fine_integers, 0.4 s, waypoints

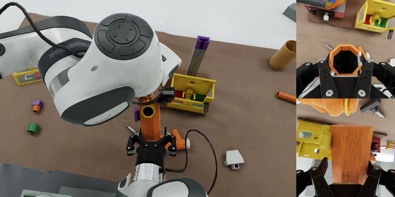R 332 17 169, 84 6 -53, -14 98 -12, 75. L 384 41 263, 24 -7 -97, 15 -98 10, 59. Camera 140 4 763, 45 8 -89, 19 -98 1
33205,1746,16870,-2255,21231,-423,7493,38417,4130,26271,30266,2417,3552,5904

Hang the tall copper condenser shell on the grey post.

33205,1746,16870,-2255,21231,-423,7523,38750,3786,26545,30091,2451,3608,1904
